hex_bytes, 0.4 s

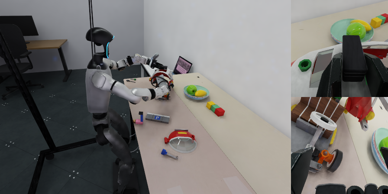R 146 481 889, 25 42 87, 88 -48 -3, 81. L 137 400 1073, 92 29 -26, -27 -1 -96, 24. Camera 587, 0 53 85, 100 0 0

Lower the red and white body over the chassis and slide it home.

80080080080080080001670F8668417F082C809FFF
